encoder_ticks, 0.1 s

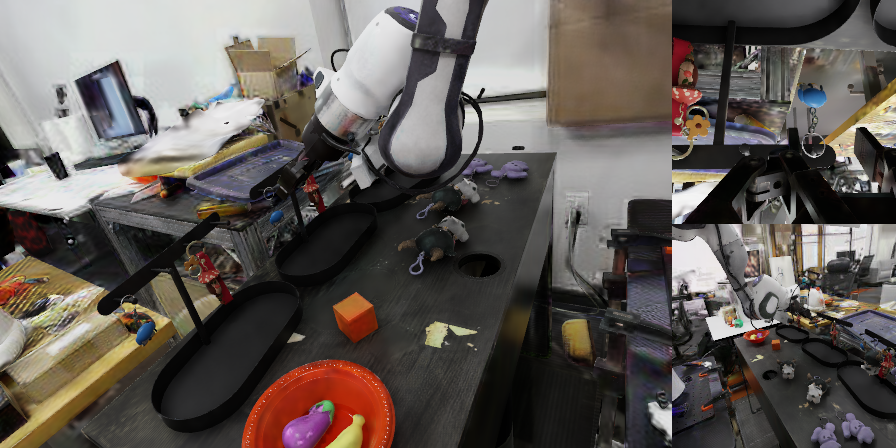R joints 13 31 -13 -129 -11 210 13, 704 40 192, 76 5 -65, -6 100 1, 45. Camera 243 539 449, 54 -70 -46, -84 -50 -22
2193,2396,1902,586,1918,4432,2191,45

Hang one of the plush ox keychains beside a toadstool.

2239,2317,1870,545,1921,4282,2162,45
